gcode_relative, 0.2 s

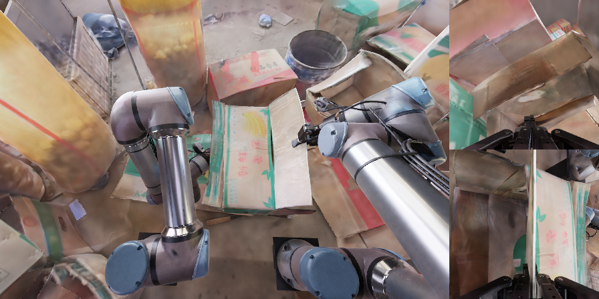R 374 -229 380, 1 58 -82, 3 82 58, 5. L 479 -5 176, 71 -65 -26, -11 -47 88, 0. Camera 82 0 945, 42 3 -91, 3 -100 -1

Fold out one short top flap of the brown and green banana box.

T1 G91 G1 X0.0 Y0.0 Z0.0 A0.0 B0.0 C0.0 S0.0
T2 G91 G1 X-0.3 Y-2.1 Z-0.1 A0.0 B-0.4 C0.7 S0.0
